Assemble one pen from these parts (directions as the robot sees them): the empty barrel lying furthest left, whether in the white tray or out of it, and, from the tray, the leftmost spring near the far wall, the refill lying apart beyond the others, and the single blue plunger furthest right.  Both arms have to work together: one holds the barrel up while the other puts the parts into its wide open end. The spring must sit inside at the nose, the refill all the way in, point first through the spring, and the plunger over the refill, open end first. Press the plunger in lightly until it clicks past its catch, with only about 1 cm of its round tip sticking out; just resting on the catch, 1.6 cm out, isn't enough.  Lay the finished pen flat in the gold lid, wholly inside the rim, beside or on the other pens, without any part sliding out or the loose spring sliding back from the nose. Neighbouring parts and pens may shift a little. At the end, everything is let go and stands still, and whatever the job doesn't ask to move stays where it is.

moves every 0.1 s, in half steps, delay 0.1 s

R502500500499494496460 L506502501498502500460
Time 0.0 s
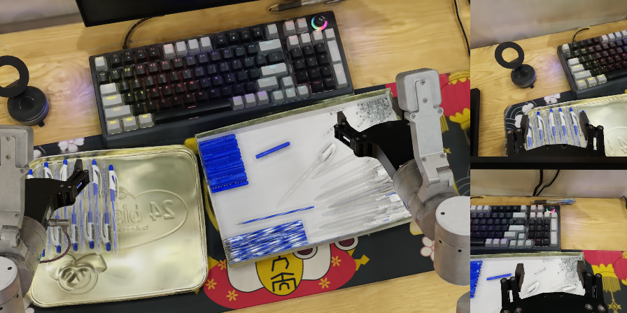C571 R545735348475554581596502528071e589731227 L438742330501560580600499499071e428731205

R502498500499488494460 L510502501498502502460
R508496501498478486460 L526504502495506503460
R512496500495470479470 L538506501492508503476
R518494502495468477481e606430549 L550506505490510503488
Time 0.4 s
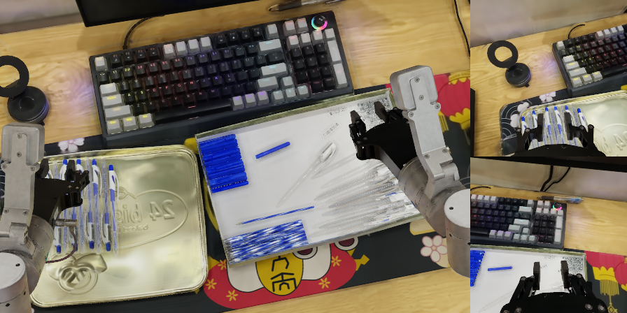C571 R545735347469557576591497540022e597727230 L441744330503563578600501496024e428731207

R516494502497468477492e606416549 L558506506487512504500e472490545
R520496503498468473500 L560506506487512506500e438476552
R518496502497468475500 L552508507488514511500
R518492502497468477500 L555508508489514509500
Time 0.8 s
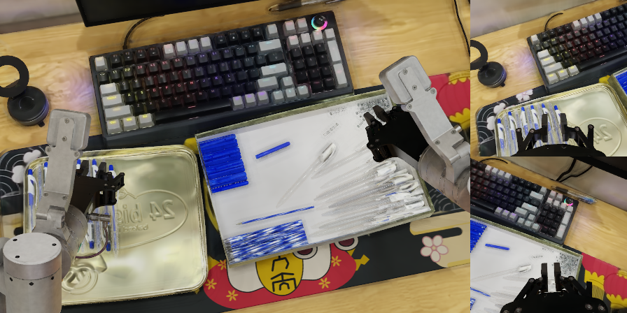C571 R547735346460566563575485564008e617709240 L455746331508571570599503486017e422728218

R518494502497468477500 L556508506487514506500
R518492500497468475500e545406540 L556506506489514509500e472472569
R520492499497468475500e535414537 L554506507489514509500
R523490497497468477500 L555506508487514508500
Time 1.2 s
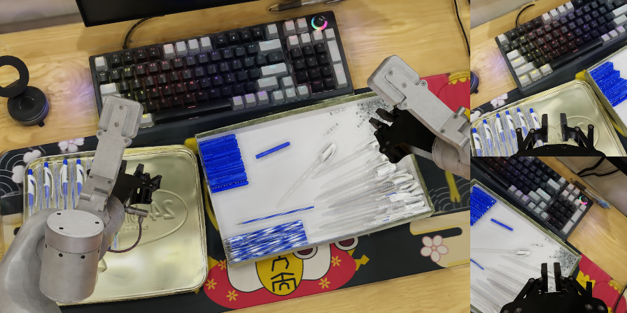C571 R549735344457575550554477581008e626694248 L467748331511578561597505476017e418724231

R519490495497468477500 L559506508487512506500
R517490492497468479500 L559504508489512507500
R514490490497468479500 L560506506489514507500e509472566
R515492490499468480500 L559506508489514507500e511470566
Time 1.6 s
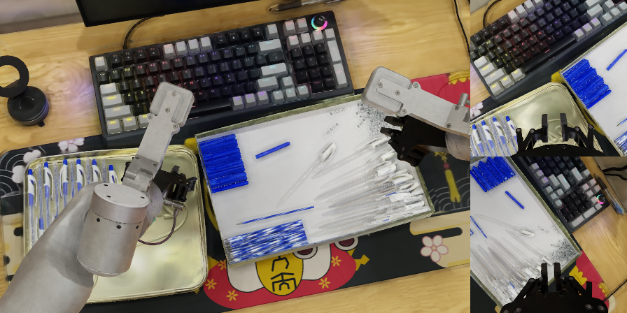C571 R552735341458583538532474591008e628685253 L478750331513584553594506468017e419721242

R512492487498468482500 L557506508489514507500
R516494486497468479500 L560506506489514507500
R514494486497468479500 L560506506487512506500e524464564
R510494483496468481500 L559506508487512506500e523456566
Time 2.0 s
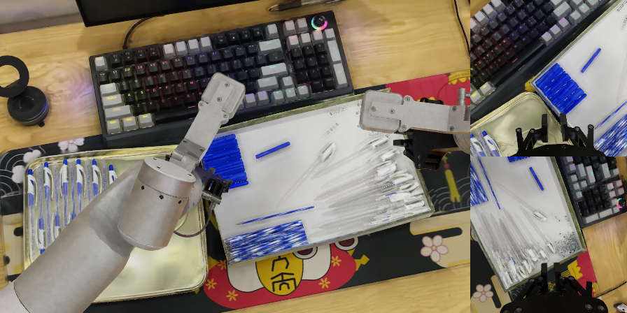C571 R556735337465591524501475597008e627681257 L493753331515590541590505457017e425715256

R509494479495468481500 L555504512489514507500
R511496475495468481500 L559506508489514507500
R509498475496466481500e500470518 L560506506489512507500e539454556
R512500471497466479500e504446517 L560506504487514506500e539446556
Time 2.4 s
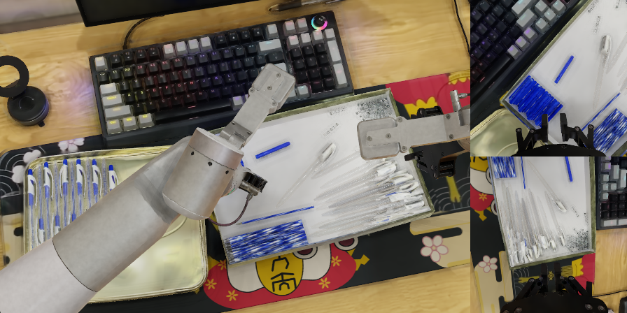C571 R558736332473595514477480595008e626679260 L503754332515593533586504449017e431708266

R518494472497468477500 L555504510489514509500
R517488476499470480500 L558506506489512507500
R515486482500472484500 L552506503489512505500
R510486489502480488500 L533502507493508505500e528448532
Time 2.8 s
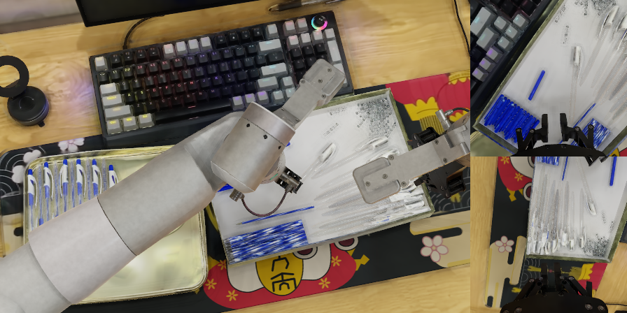C571 R561737324486599504451490587008e626668264 L517756332514597521580501440017e441698276

R508488489501484490500 L523500507495506505500
R506494487499484490500 L524502505495506503500
R506494489499486492500 L524502503496506501500
R503494492499488494500 L518502504497504504500
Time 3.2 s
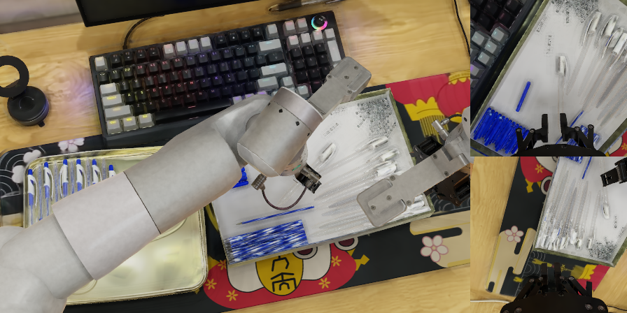C571 R563736321493600502441494581008e626661265 L522757333513598516577500437017e447690281

R503496492499490494500 L514502504497504504500
R501496494501492496500 L512500500e511468512
R501496492501490494500 L508500503
R506500489499488492500 L507500505500502502500
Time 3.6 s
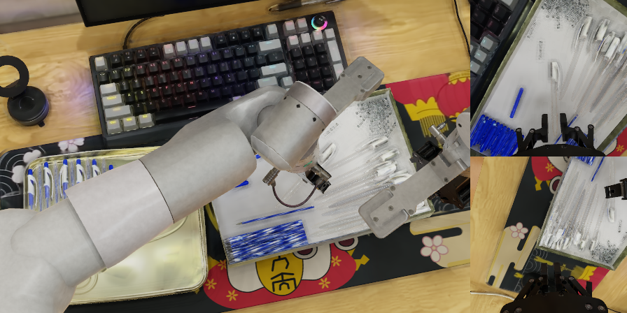C571 R564736319496600501436497577008e625658266 L524757334512598515576500435017e450685283

R506498489499486492500 L512502502498504502500e519470509
R503496494499490496500 L510500501e515462510
R500496498 L499496506
Re498488502
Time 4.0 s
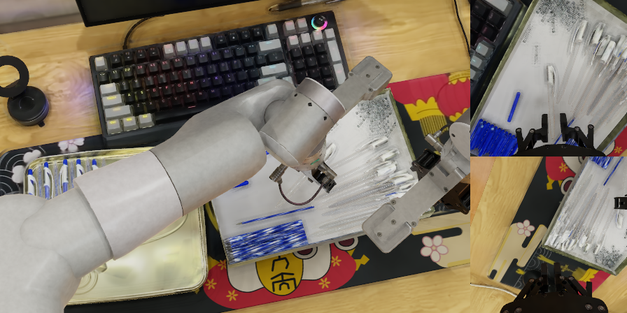C571 R564736318500600500431500573008e624655266 L526757334512598514575500434017e452681284

Re498490502
R500498502
hold
hold
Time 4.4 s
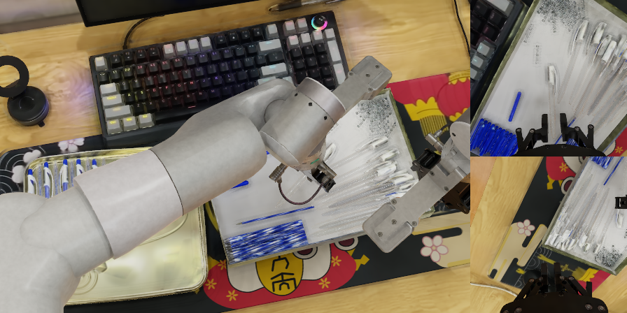C571 R564736318500600500431500573008e624654266 L526757334512598514575500434017e452681284

hold
L500506500
L498512498
L499514496
L497514495e503474506
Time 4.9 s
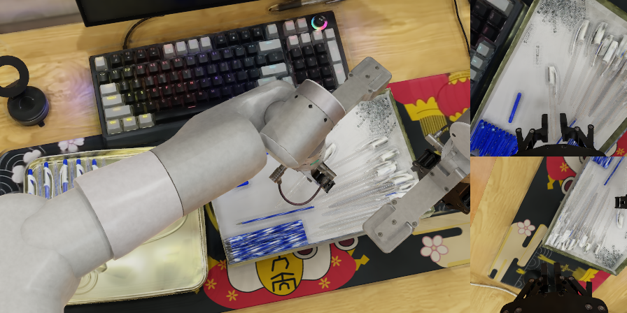C571 R565736318500600500431500573008e624654266 L526758334512598514575501434017e452680284

L496516497e503468506
L489508507
L496510499
L496514499
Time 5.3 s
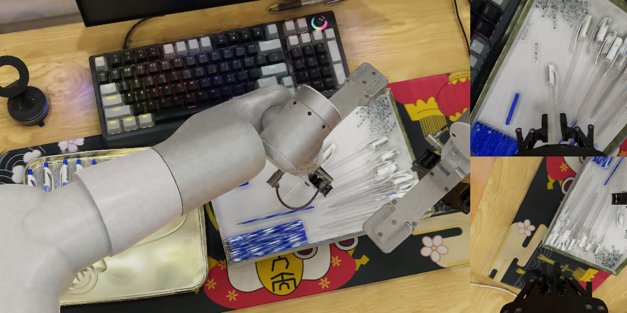C571 R565736318500600500431500573008e624654266 L525761333512598514575501434017e452677285

L496514497498500500500e506486503
L496514497e506482503
L493510505
L496512499
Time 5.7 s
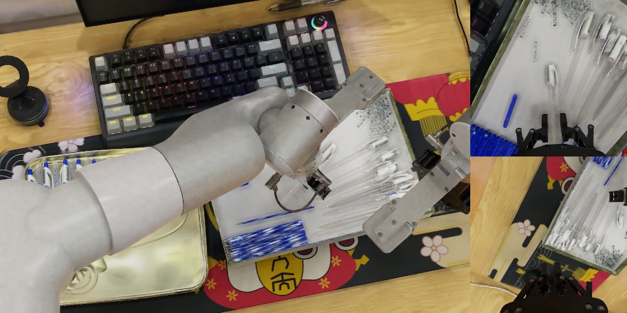C571 R565736318500600500431500573008e624654266 L525764333512598513575500434017e453676285

L498514498
L498514498
L498516500e508494501
L500516500e510492501
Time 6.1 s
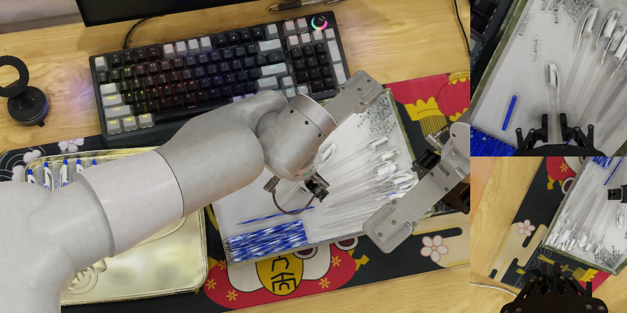C571 R565736318500600500431500573008e624654266 L525767332512598513575499434017e453676285

L497510504
L500508502
L500510500
L498514500
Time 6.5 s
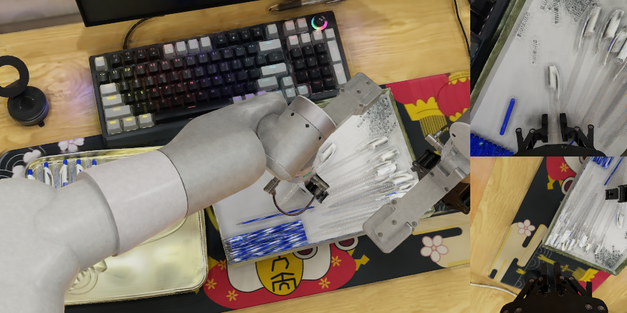C571 R565736318500600500431500573008e624654266 L525768333512598513575500434016e454676285

L500500500
L500500500
hold
hold
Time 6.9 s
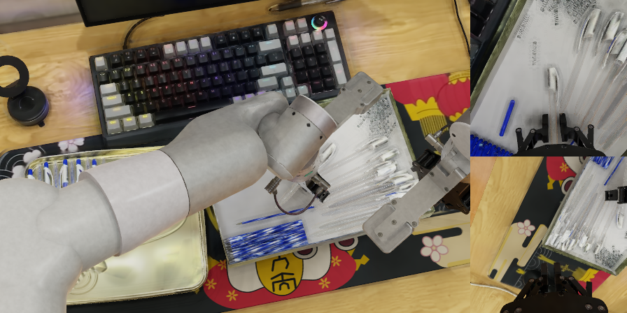C571 R565736318500600500431500573008e624654266 L525768333512598513575500434015e455676285

hold
L498504500
L498504500
hold
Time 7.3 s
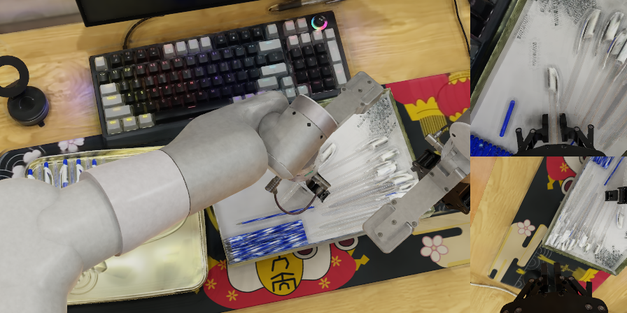C571 R565736318500600500431500573008e624654266 L525768333512598513575500434016e455676285

hold
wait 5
L498504500500500500484
L498504500500500500484
L500502500500500500492
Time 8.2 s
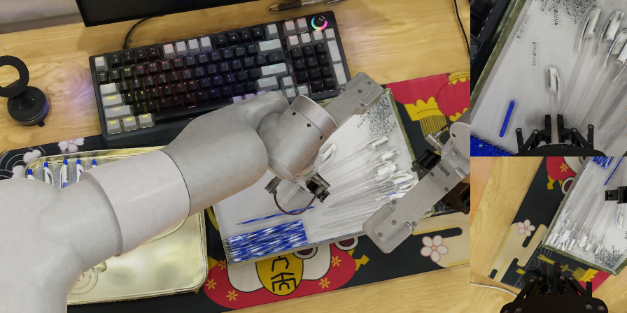C571 R565736318500600500431500573008e624654266 L525768333512598513575500434008e455676285

L500502500500500498492
L500502500500500498492
L498490498
L498478498
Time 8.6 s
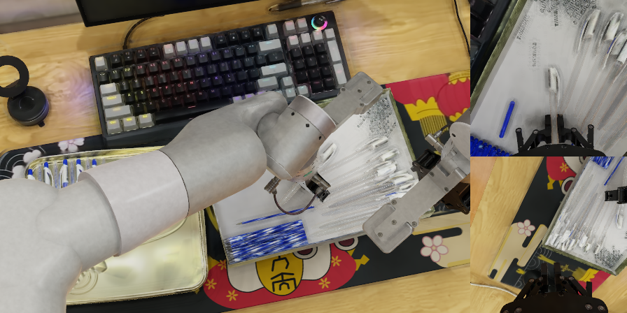C571 R565736318500600500431500573008e624654266 L525768333513598513575499434008e454675286

L500458502
L499446504
L501462506
L499484506
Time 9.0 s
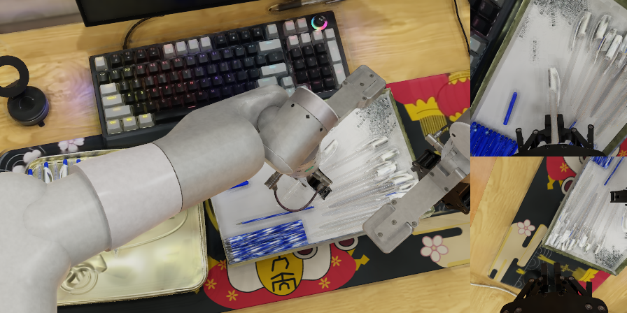C571 R565736318500600500431500573008e624654266 L525760333513598513575499434008e452672286

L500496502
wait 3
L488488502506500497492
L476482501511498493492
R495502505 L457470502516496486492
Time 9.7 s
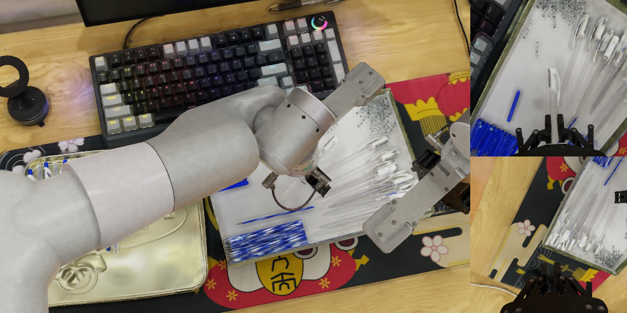C571 R565736318500600500431500573008e624653267 L523758333515597517575500434003e446670285

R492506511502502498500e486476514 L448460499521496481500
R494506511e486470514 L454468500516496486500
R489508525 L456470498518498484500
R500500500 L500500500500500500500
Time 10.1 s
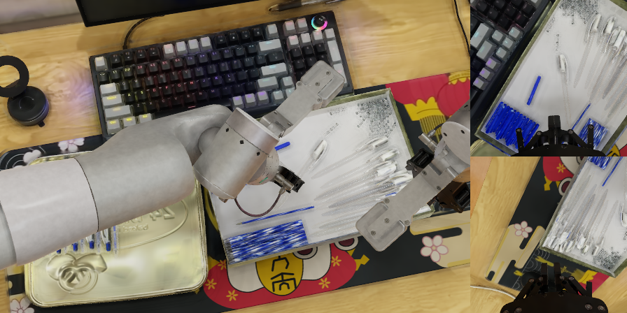C571 R562738320500600501432500573008e622650269 L514751333526591532577501436000e431669283

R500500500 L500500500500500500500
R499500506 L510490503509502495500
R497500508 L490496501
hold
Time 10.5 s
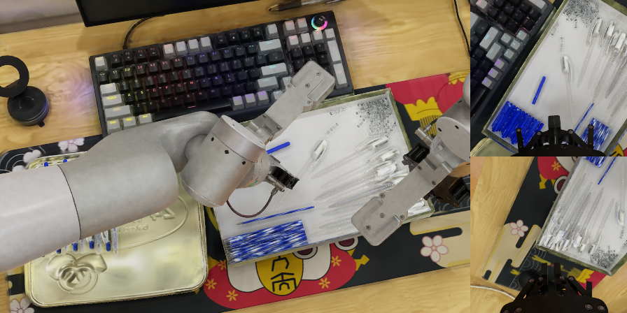C571 R562738320501600501432500573008e621650270 L514751334526591532577501436000e428669281

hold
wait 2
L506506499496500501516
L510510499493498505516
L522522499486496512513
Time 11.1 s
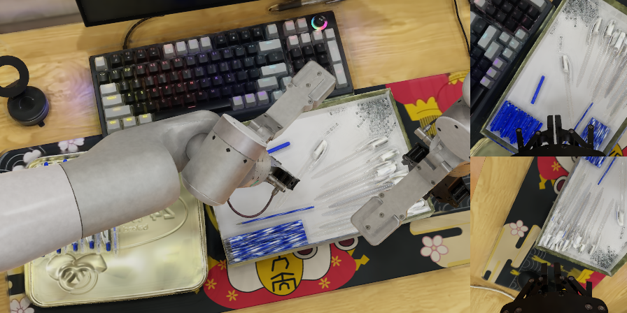C571 R562738320501600501432500573008e621650270 L514752334525592530577500437008e429669282

L529530498482494516500
L522520499489496509500
L516518500489498507500
L514520500486496510500
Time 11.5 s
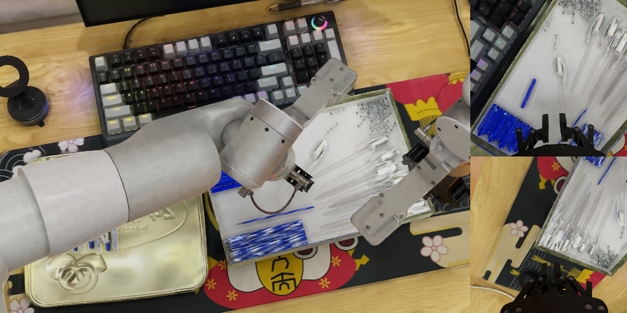C571 R562738320501600501432500573008e621650270 L518756333516597520580500440015e441670285

L520518499489498509500
L516516500493498507500e538520501
L512514500493498505500e530522500
L515512496492498503500
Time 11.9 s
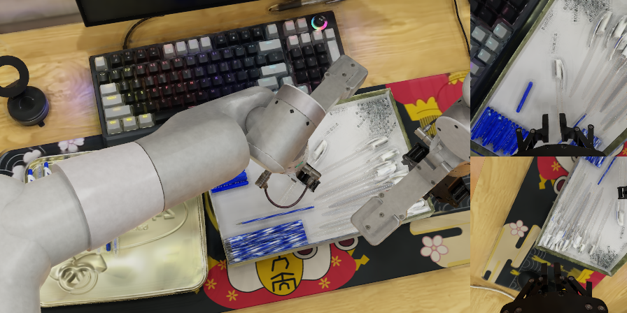C571 R562738320501600501432500573008e621650270 L521759333510598515581500441015e449672286

L512510498493498505500
L512510500493498505500
L510510499493498505500
L504506499
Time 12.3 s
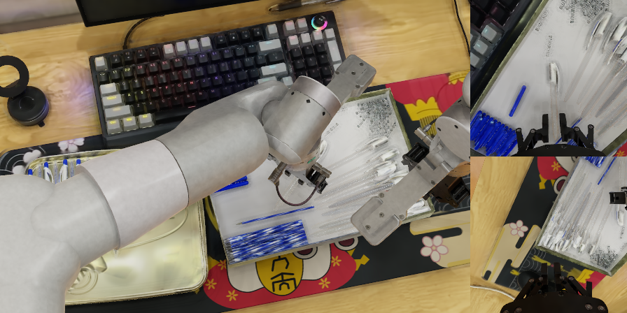C571 R562738320501600501432500573008e621650270 L523761333507599510582500442015e455674286

L502502498e502510498
hold
hold
hold
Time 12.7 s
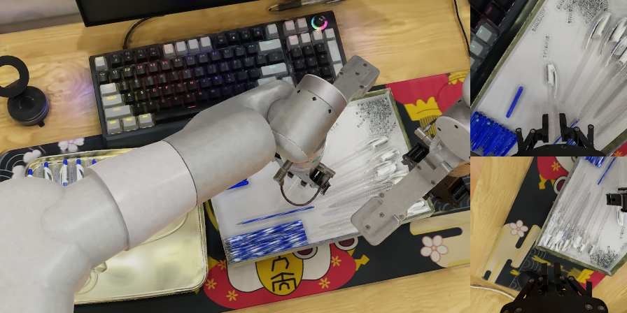C571 R562738320501600501432500573008e621650270 L523762333506599509582500443015e457675285

hold
hold
L500506500
L500512500
L500516498
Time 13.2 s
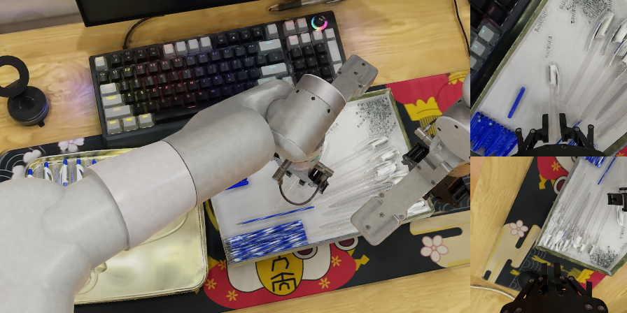C571 R562738320501600501432500573008e621650270 L523762333506599509582500443015e457675285

L500514498
L503514496
L503516496
L503516496
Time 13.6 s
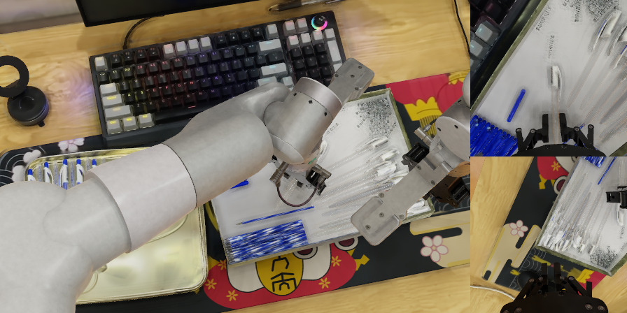C571 R562738320501600501432500573008e621650270 L523765333506599509582500443015e457677285

L503516496
L505512497
L505512497
L504510499
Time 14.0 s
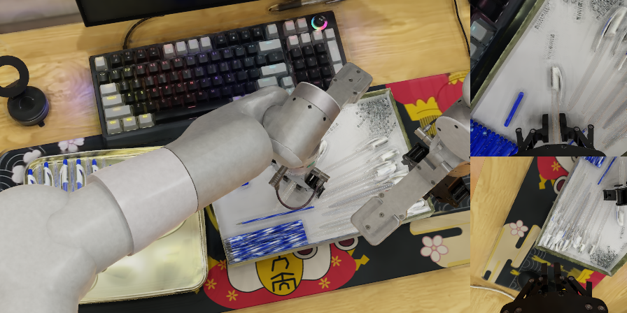C571 R562738320501600501432500573008e621650270 L522768333506599509582500443015e457678285

L505510497
L500500500
L500500500
hold
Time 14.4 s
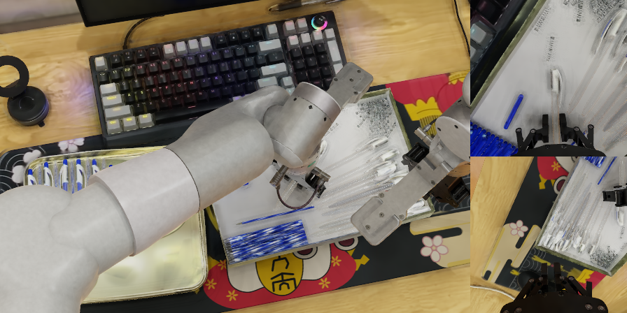C571 R562738320501600501432500573008e621650270 L523768334506599509582500443015e458679285

hold
hold
L502504498
L502504498
hold
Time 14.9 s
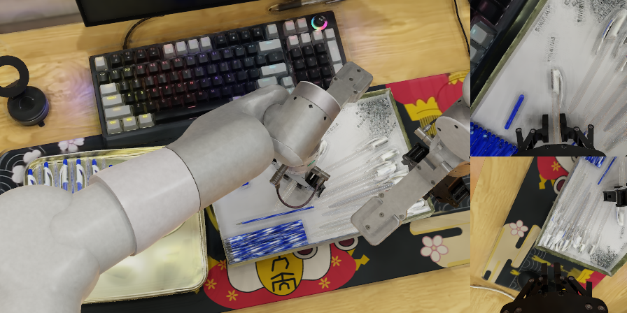C571 R562738320501600501432500573008e621650270 L523768334506599509582500443015e458679285

hold
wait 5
L500504498500500500485
L500504498500500500485
L500504498500500500492
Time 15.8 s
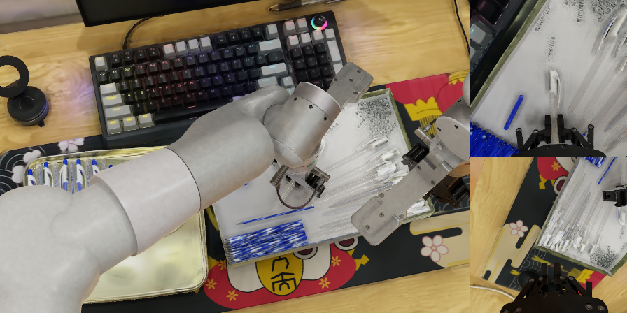C571 R562738320501600501432500573008e621650270 L523768334506599509582500443008e458679285

L500504500500500500492
L500502500500500500492
hold
L500490498
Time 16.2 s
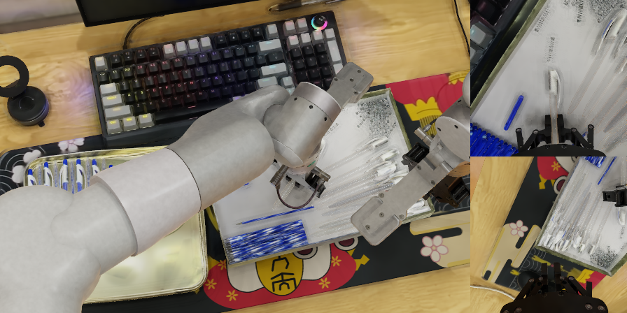C571 R562738320501600501432500573008e621650270 L523768334506599509582500443008e458678285

L500478498
L500458502
L497444506
L499462506
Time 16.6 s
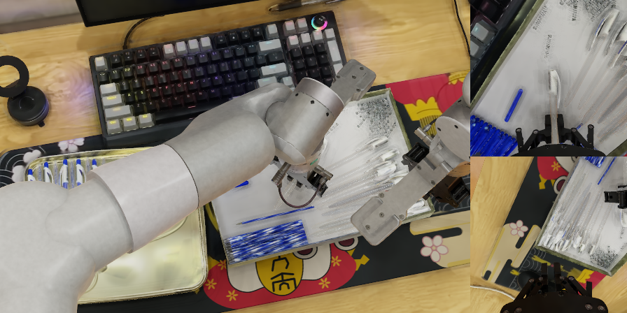C571 R562738320501600501432500573008e621650270 L523762333506600508582500443008e457676285

L499486504
hold
hold
L498498502
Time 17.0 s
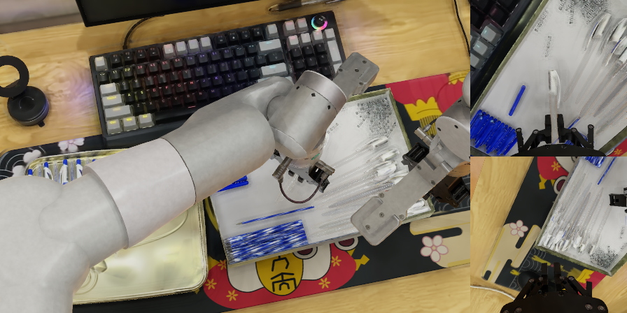C571 R562738320501600501432500573008e621650270 L523760333506599508582500443008e456674286

L498498502
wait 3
L488490500507500495492
L478482501511500491493
R497502506 L455470502518498486493
